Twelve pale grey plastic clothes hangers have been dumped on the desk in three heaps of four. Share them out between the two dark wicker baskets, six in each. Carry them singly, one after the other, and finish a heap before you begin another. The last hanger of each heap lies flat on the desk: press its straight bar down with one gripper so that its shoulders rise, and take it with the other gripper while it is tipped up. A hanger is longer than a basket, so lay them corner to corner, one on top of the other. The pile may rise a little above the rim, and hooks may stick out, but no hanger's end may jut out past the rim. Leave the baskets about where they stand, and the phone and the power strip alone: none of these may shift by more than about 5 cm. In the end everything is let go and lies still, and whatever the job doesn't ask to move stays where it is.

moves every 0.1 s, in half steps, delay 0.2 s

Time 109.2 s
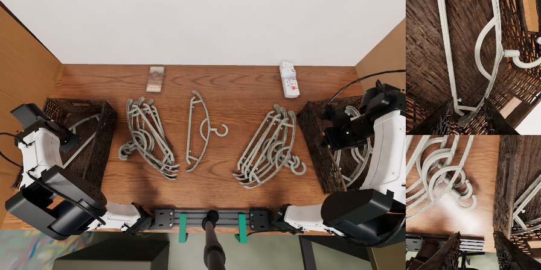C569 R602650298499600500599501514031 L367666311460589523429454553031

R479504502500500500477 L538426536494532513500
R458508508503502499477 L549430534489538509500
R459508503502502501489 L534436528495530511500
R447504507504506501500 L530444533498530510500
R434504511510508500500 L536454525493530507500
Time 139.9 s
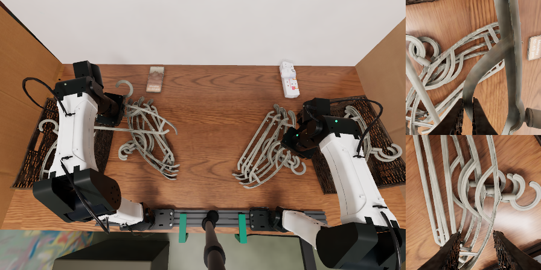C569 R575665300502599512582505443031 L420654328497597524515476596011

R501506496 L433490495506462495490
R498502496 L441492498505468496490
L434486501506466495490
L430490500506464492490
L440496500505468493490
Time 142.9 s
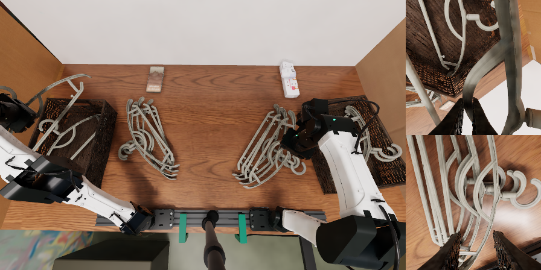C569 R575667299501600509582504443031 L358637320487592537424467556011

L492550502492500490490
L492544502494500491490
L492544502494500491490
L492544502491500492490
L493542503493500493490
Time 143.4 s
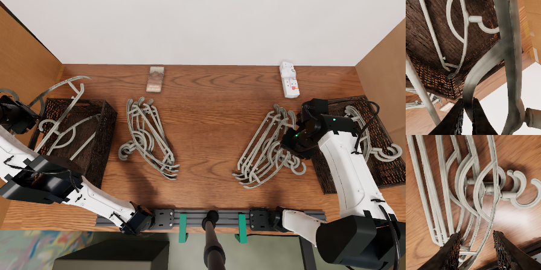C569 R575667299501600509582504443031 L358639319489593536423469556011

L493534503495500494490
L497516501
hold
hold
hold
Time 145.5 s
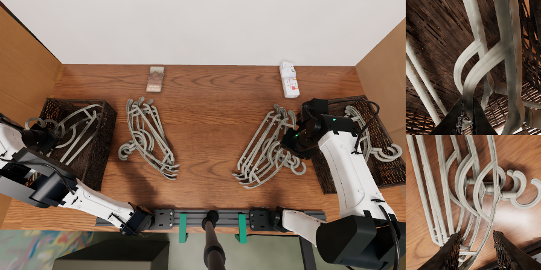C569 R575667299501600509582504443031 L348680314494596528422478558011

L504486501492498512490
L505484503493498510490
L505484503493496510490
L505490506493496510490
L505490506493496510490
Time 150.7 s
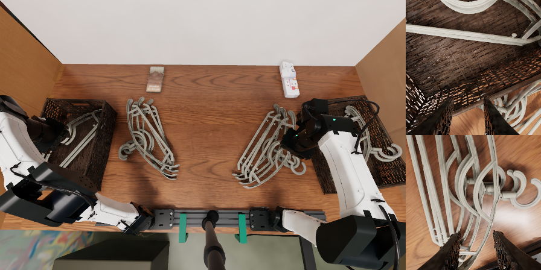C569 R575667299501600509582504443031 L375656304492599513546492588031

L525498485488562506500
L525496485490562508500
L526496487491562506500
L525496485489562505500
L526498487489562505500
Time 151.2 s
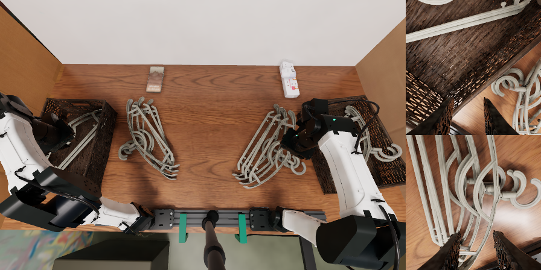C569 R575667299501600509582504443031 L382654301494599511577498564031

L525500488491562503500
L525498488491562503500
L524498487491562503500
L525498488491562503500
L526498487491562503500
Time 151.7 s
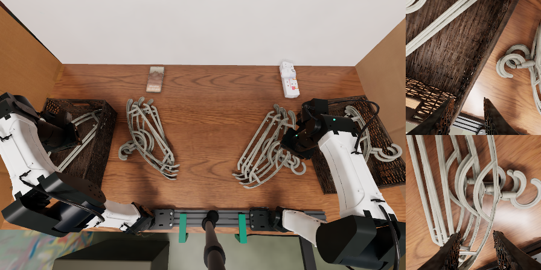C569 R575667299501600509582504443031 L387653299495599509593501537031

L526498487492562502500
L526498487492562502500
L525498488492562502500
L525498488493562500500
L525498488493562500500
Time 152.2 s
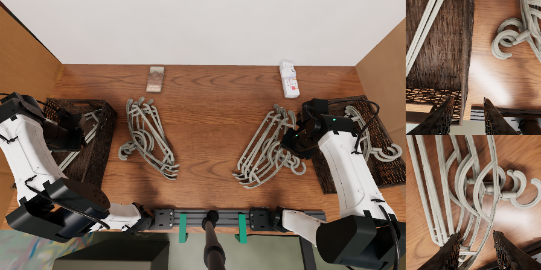C569 R575667299501600509582504443031 L393652297497600506600504498031

L525498488493562500500
L527498489493562500500
L524498490494556498500
L517500493496546499500
L515502493496540499500
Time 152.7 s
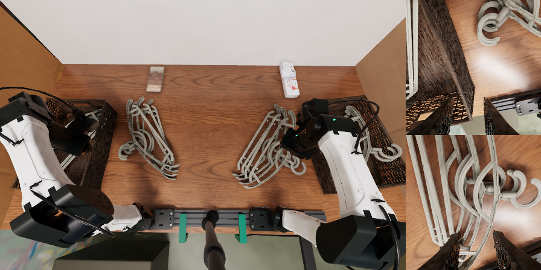C569 R575667299501600509582504443031 L398650295498600504594503467031

L515502493494538498500
L515502493494538498500
L513502495496536499500
L512502494497532498500
L509502494497524498500
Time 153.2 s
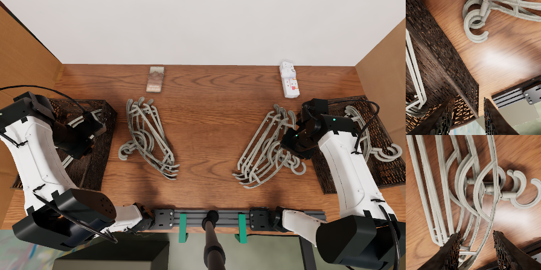C569 R575667299501600509582504443031 L402649294499600502583502445031

L504504498497516498500
L503506499497510498500
L503506499497508498500
L501506498497506498500
L501506498497506498500
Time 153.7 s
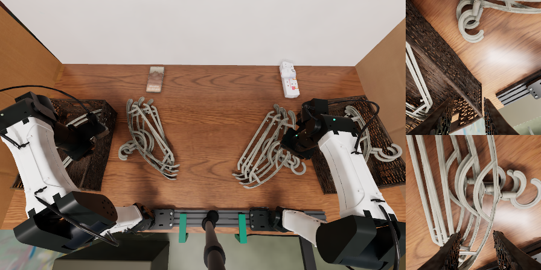C569 R575667299501600509582504443031 L403649293499600502579502438031

L500506500
L500504500
L500504500
L499504502
L499504502
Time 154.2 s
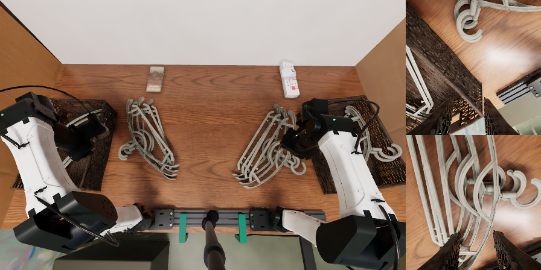C569 R575667299501600509582504443031 L403649293500600502577501436031

L499504502
L499504502
L499504502
hold
hold
hold
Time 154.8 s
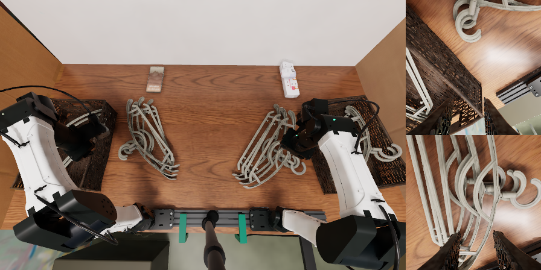C569 R575667299501600509582504443031 L403650293500600501577500436031

hold
R503522502
R505544506501502498500
R504570508
R505578503
R503572499
R502546497
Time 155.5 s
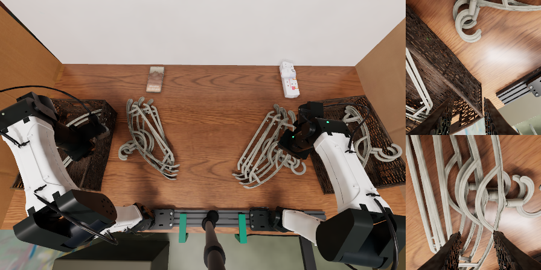C569 R575676301501599510582505443031 L403650293500600501577500436031

R503538499
R503536502
R503538499
R502534497
R503522499
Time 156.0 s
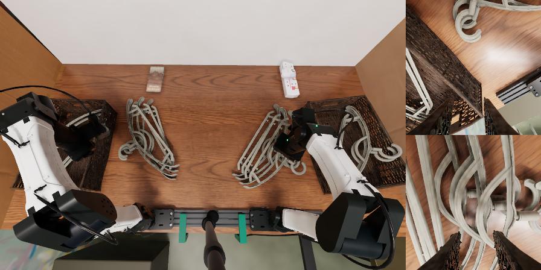C569 R575684301501600509582505443031 L403650293500600501577500436031

R503520499
R504520501
R503524499
R504524498
R504522498
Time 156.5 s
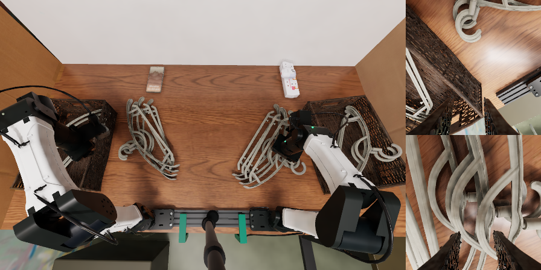C569 R575687302501600509582505443031 L403650293500600501577500436031

R504516498
R504510498
R504508498
R504506498
R504504498
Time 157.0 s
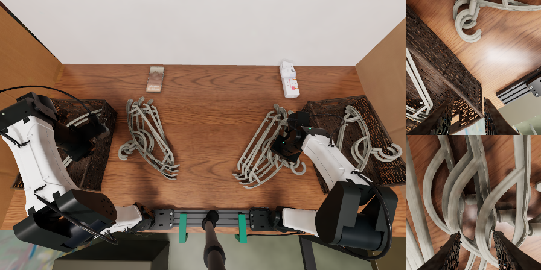C569 R575690302501600509582504443031 L403650293500600501577500436031

hold
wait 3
R500502500
R500504500
R500504500501500498469
R500502500501500498469
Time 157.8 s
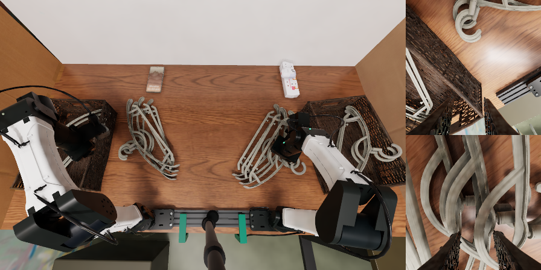C569 R576691301501600509582504442031 L403650293500600501577500436031

R498500499500500500489
R498500499500500500490
R498500499500500500490
R498484499
R498466499
R499436502
R500408510
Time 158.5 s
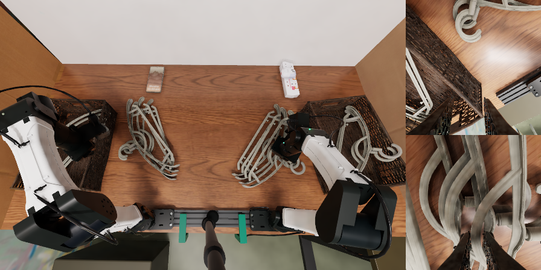C569 R576691301501600509582504442011 L403650293500600501577500436031

R503388527514500497490
R504384532517500497490
R503400527516500499490
R502416521514500497490
R501440516511500498490
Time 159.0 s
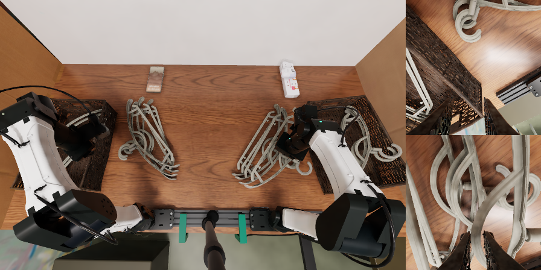C569 R576676300501600505582502442011 L403650293500600501577500436031

R501456516511500498490
R501466513511500498490
R501468513511500498490
R500468510511500498490
R500468510508500498490
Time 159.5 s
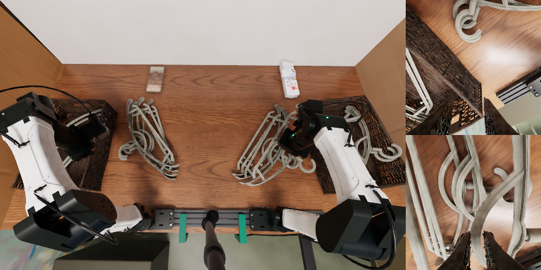C569 R576673301501600506582503442011 L403650293500600501577500436031

R500472510508500498490
R502484508506500499490
R501494503
hold
hold
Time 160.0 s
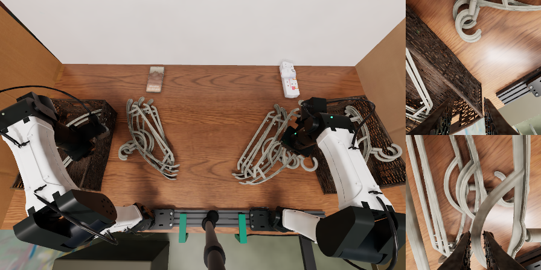C569 R576669302501600509582504442011 L403650293500600501577500436031

hold
R516486501497498493490
R532472503495496489490
R563456507492492480490
R589452505485488473490
R600466503480484469490
R599478501479482471490
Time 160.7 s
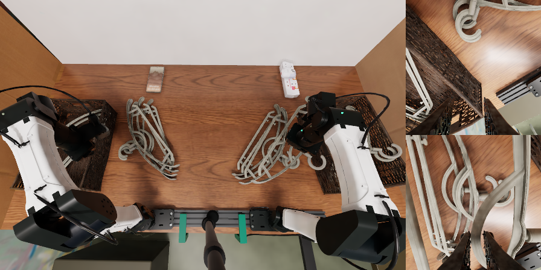C569 R583660302508599508582498442011 L403650293500600501577500436031

R595486496478482472490
R596490491478482472490
R597492489475482473490
R598492485474482475490
R600492486473484476490
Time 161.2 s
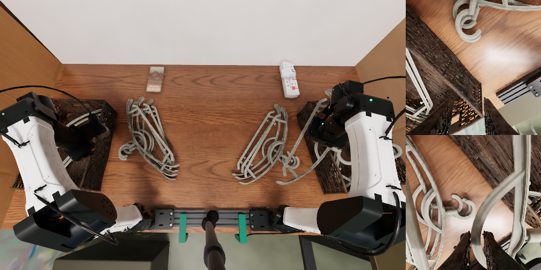C569 R601653302525597501583479448011 L403650293500600501577500436031

R598492485473484476490
R598494485472484478490
R570502487477486484490
R571498488476486486490
R579492491476486486490
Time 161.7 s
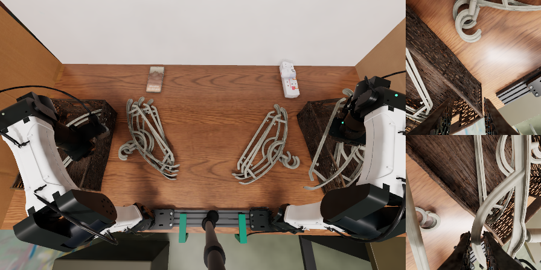C569 R618648300539592492581462456011 L403650293500600501577500436031

R593488492473488483490
R570498490474490489490
R567496491472490491490
R573490492471490492490
R589484494470490491490
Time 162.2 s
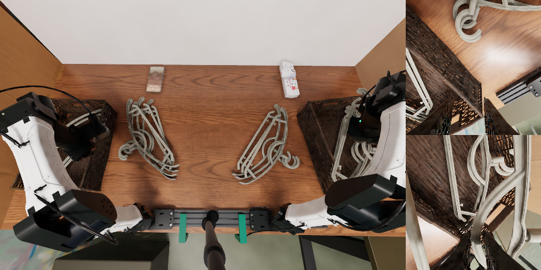C569 R631644299547587487579452462011 L403650293500600501577500436031

R568494493473490493490
R563500497473490496490
R556500500474492499490
R561500503476494500490
R555506502476496500490
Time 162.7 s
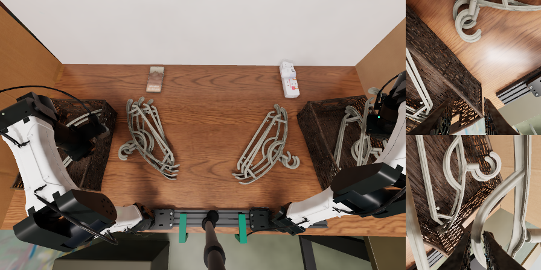C569 R644637299552583480578444471011 L403650293500600501577500436031

R545510502478496500490
R532522503483496503490
R525532503486496503490
R519538501487498505490
R518542503488498506490
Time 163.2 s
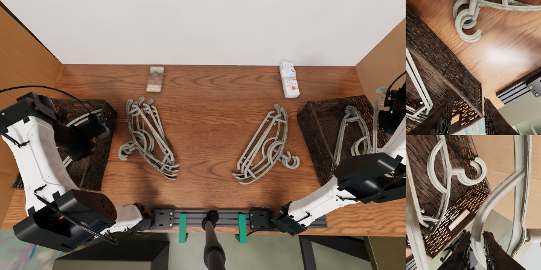C569 R650635300553581475577442476011 L403650293500600501577500436031

R518548505488500506490
R518550505490500508490
R518546505491500506490
R515542503491498506490
R512538501491498506490
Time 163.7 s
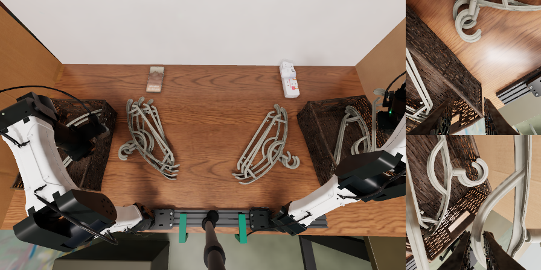C569 R652638301553581474578442476011 L403650293500600501577500436031

R510540500490498508490
R508538498490498508490
R508538498490498508490
R506534499491500506490
R504524501492500504490
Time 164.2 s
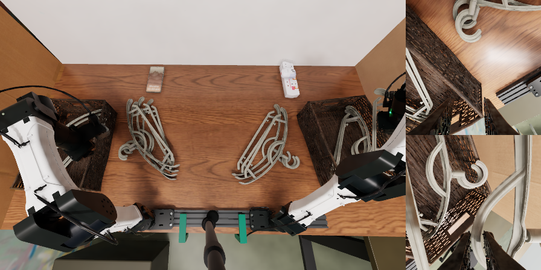C569 R653639301552581474578442477011 L403650293500600501577500436031

R502510501
hold
R501496498
R500494500
R500494500
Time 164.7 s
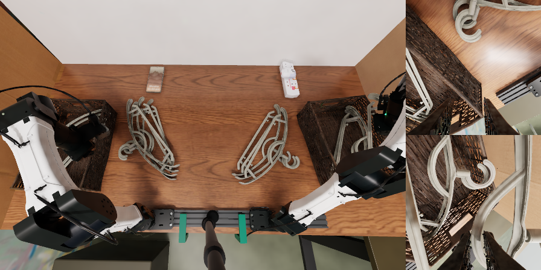C569 R653643301550581471580443479011 L403650293500600501577500436031

R501494498
R500494500
R500494500
R500496500
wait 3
R505518506502498501490
R511538512502498504490
R515562517500498507490
R515582517498498513490
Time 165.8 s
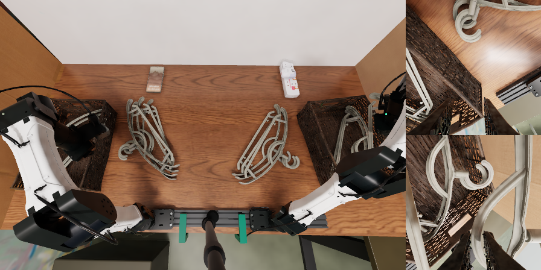C569 R654643302552581473579442478011 L403650293500600501577500436031

R515596520499500516490
R514598519499500516490
R512596521501500516490
R511592520501500516490
R505570511501500513490
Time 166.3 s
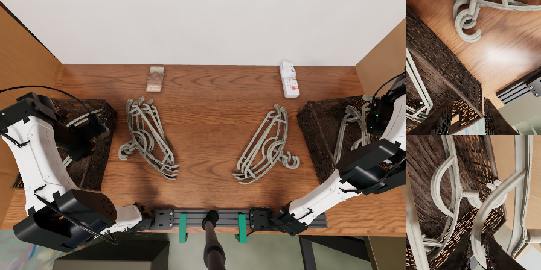C569 R659657307549583473581445478011 L403650293500600501577500436031

R503568509505500511490
R500566510509500508490
R499564509509500508490
R492554502510500510490
R490544498513500506490
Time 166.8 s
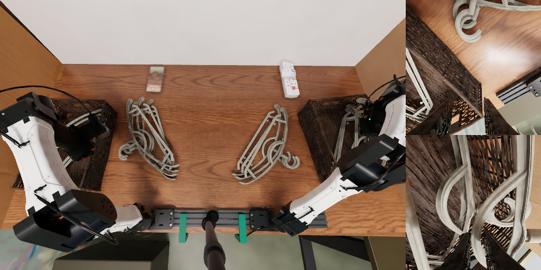C569 R661668309547585474582448477011 L403650293500600501577500436031

R486534495514500505490
R485516494515500503490
R485494494513500502490
R484494491513500502490
R484496489513498502490
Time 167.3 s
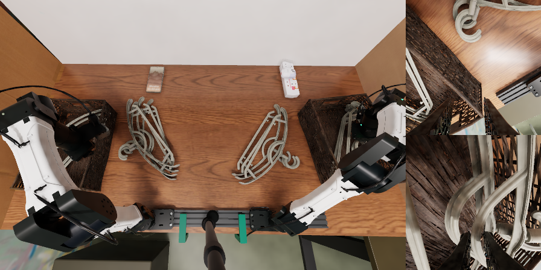C569 R661677309546586478582449474011 L403650293500600501577500436031

R485500487516498501490
R486496488512498504490
R488492489508498503490
R490490490505498503490
R490490490
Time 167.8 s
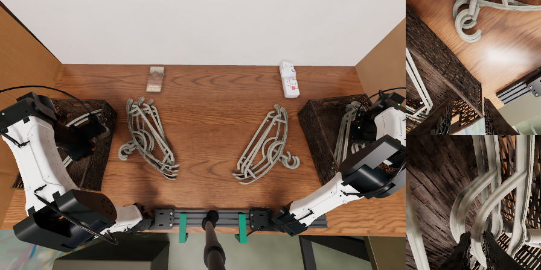C569 R660679308547587482582450472011 L403650293500600501577500436031

R490490490
R490490490
R493490493
R497492493
R501494496
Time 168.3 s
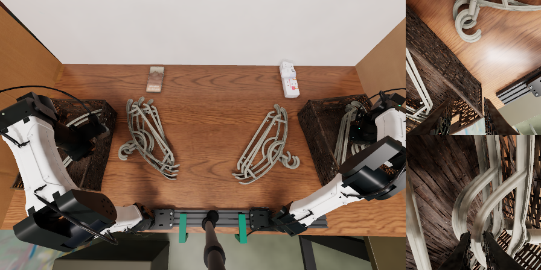C569 R659678308546588484583452471011 L403650293500600501577500436031

R501496496
R502496497
R502496497
R502496497
R501496498
R502498497
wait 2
R501498498498500499522
R501498498498502499522
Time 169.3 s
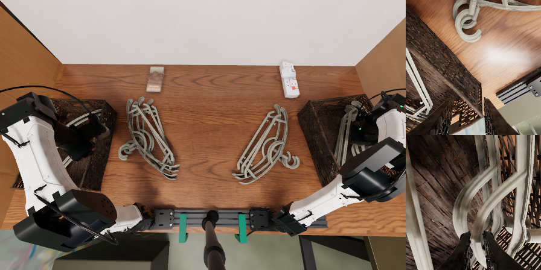C569 R659678307545588485583453471011 L403650293500600501577500436031

R500498500501502498516
R498502506
R496504509
R496504509
R489492512
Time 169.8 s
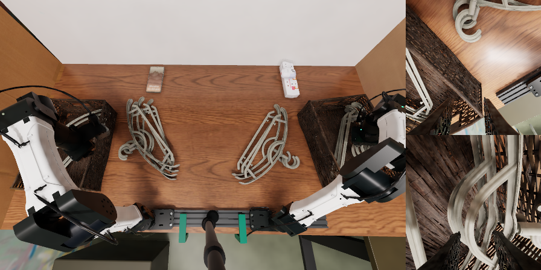C569 R660677306546587483583451473031 L403650293500600501577500436031

R484478513
R478452514
R477426518
R455408530514502500500
R430402532518504503500
R413426527523506506500
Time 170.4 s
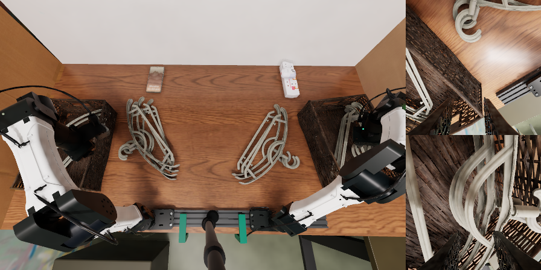C569 R655669304543588480584453473031 L403650293500600501577500436031

R413450527524508507500
R410472518523508513500
R431496508513506514500
R428506509511506515500
R419508505510508517500
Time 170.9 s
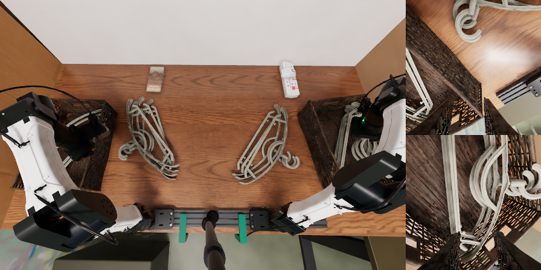C569 R640657306540591490584459466031 L403650293500600501577500436031

R400504504512508521500
R427500508511506515500
R427502508513508516500
R417508504512508518500
R400510504511508520500
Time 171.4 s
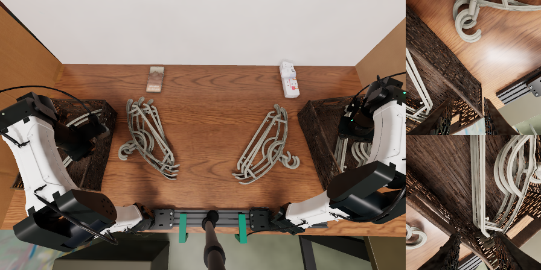C569 R627656306533594494586467460031 L403650293500600501577500436031

R423506505509506516500
R426508505510508517500
R418514502509510518500
R401514502511508520500
R424510504509508516500
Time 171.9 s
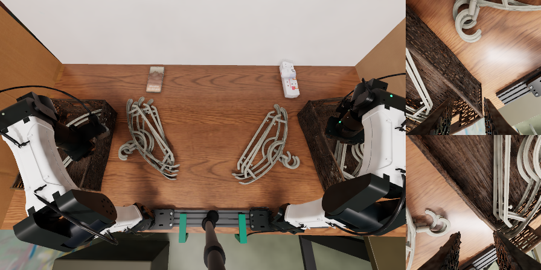C569 R614656305526596499587476457031 L403650293500600501577500436031

R426510502507508517500
R420514500509510518500
R402518501510508521500
R426512505507508517500
R427512508507510517500
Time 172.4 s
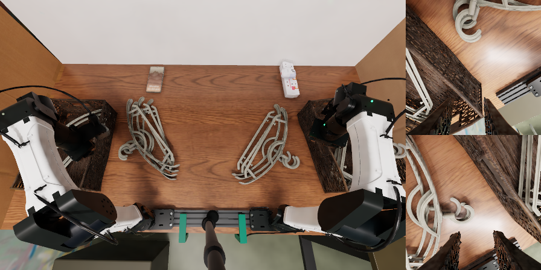C569 R598657304518598504587485453031 L403650293500600501577500436031

R421518506509510518500
R406520503511510520500
R427514503507510517500
R438518506504510515500
R444526507504508515500
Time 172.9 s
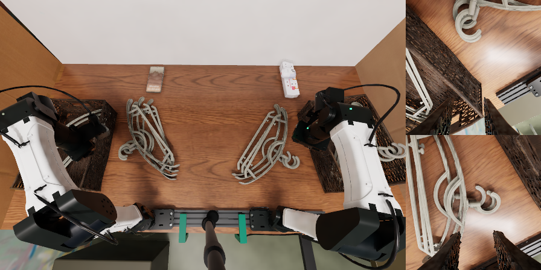C569 R584659303511599510587496450031 L403650293500600501577500436031

R443528505503506514500
R448524501503506514500
R459518503502506511500
R471520504500504507500
R479522505498502506500
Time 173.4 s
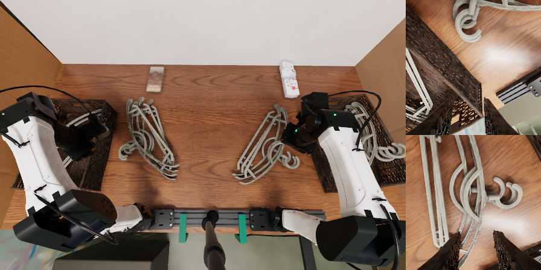C569 R574663303505599513585503447031 L403650293500600501577500436031

R484524506
R487526505
R487528505
R488530504497500505500
R486522503497500505500
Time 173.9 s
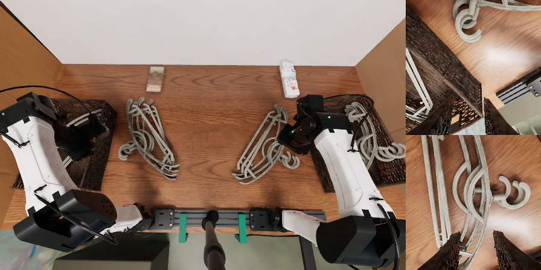C569 R574666304505599514584504446031 L403650293500600501577500436031

R486516503497500505500
R488512504497500505500
R488512504
R488512504
R488512504
R489512502
R492512502
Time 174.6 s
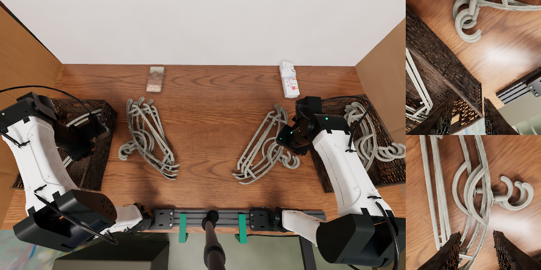C569 R573667304504599515584505445031 L403650293500600501577500436031

R494510501
R497506501
hold
hold
hold
